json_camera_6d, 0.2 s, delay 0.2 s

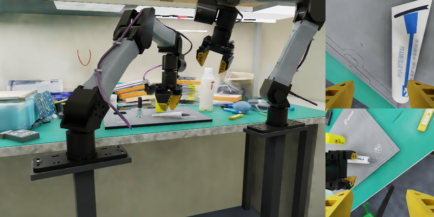R 167 -144 880, -17 80 58, 85 41 -32, 58. L 21 -5 969, -3 100 8, 45 -5 89, 59. Camera 238, -1 -98 -19
{"right": {"position": [0.167, -0.144, 0.880], "rotation": [0.494, -0.441, 0.749, 0.853, 0.413, -0.319], "gripper": 0.058}, "left": {"position": [0.021, -0.005, 0.969], "rotation": [-0.893, -0.062, 0.446, 0.449, -0.055, 0.892], "gripper": 0.059}}

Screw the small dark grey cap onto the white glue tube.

{"right": {"position": [0.167, -0.144, 0.880], "rotation": [0.494, -0.441, 0.749, 0.853, 0.413, -0.319], "gripper": 0.059}, "left": {"position": [0.020, -0.029, 0.964], "rotation": [-0.892, -0.059, 0.448, 0.452, -0.104, 0.886], "gripper": 0.060}}
